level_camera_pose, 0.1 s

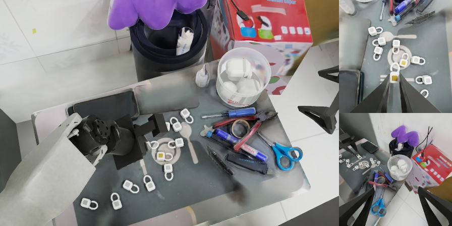R 294 786 346, -70 55 45, 55 0 84, 89. L -56 931 274, 47 87 16, 30 1 -95, 18. Camera 984, 0 93 36, 100 0 0
R573696336430555545555500584089 L486733319547587516530501405018

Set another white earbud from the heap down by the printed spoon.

R574696337431555546555500583089 L491733322547586518535500406005
